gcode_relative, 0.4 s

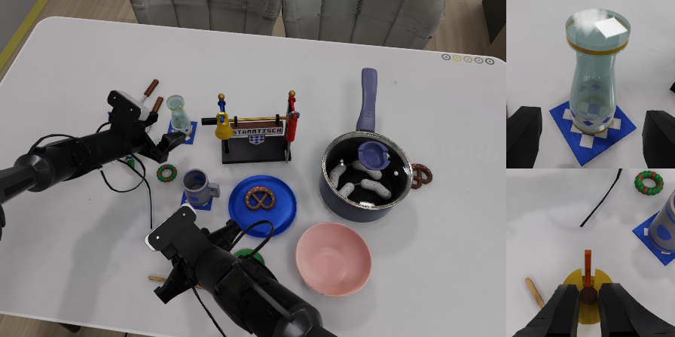R 291 104 90, 39 54 -75, 81 -58 0, 11. L 550 214 54, 73 -46 -51, -54 -84 0, 65. Camera 116 -37 698, 49 7 -87, 14 -99 0

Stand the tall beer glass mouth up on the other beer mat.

T1 G91 G1 X0.5 Y-0.4 Z-2.4 A0.7 B-0.1 C-1.7 S0.0
T2 G91 G1 X0.0 Y0.0 Z0.0 A0.0 B0.0 C0.0 S65.5
